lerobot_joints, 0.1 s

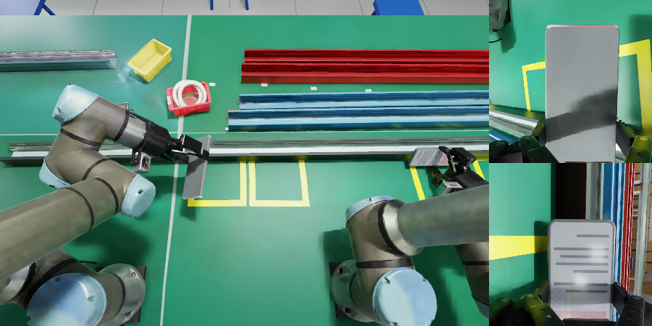R joints 2 -68 149 -174 -31 5, 375 -642 47, 86 0 -50, 50 0 86, 72. L joints 61 -94 141 -159 -126 -29, 342 110 137, -4 -64 -76, 11 76 -64, 76. Camera 77 -9 754, 38 -2 -93, -2 -100 1
{"right_j1.pos": 1.9, "right_j2.pos": -68.3, "right_j3.pos": 148.9, "right_j4.pos": -174.3, "right_j5.pos": -30.8, "right_j6.pos": 4.6, "right_grip.pos": 82, "left_j1.pos": 60.5, "left_j2.pos": -93.9, "left_j3.pos": 141.2, "left_j4.pos": -158.7, "left_j5.pos": -126.0, "left_j6.pos": -28.8, "left_grip.pos": 87}

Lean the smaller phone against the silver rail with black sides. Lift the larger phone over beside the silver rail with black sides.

{"right_j1.pos": 1.9, "right_j2.pos": -68.3, "right_j3.pos": 148.9, "right_j4.pos": -174.5, "right_j5.pos": -30.9, "right_j6.pos": 4.7, "right_grip.pos": 36, "left_j1.pos": 56.6, "left_j2.pos": -90.5, "left_j3.pos": 141.5, "left_j4.pos": -169.6, "left_j5.pos": -126.1, "left_j6.pos": -41.1, "left_grip.pos": 42}
